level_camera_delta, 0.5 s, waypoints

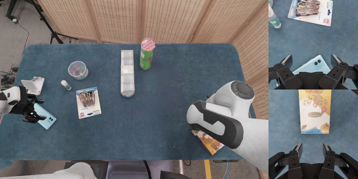R 321 767 163, 0 100 -4, -83 -3 -55, 46. L -465 767 203, 43 90 8, 39 -11 -91, 85. Camera 862, -1 93 38, 100 1 0

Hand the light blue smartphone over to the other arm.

R495484493500499501501 L469495502515546526500
